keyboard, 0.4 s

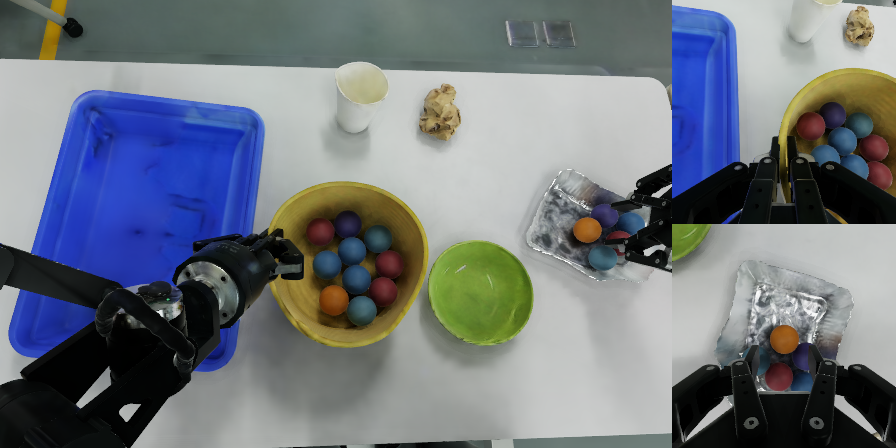R 457 628 209, -16 97 18, 24 -14 96, 52. L -32 571 162, 30 78 54, 95 -26 -17, 9. Camera 714, 8 95 30, 100 -8 0

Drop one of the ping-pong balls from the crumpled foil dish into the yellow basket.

R> a6 f39 w9 L> x9
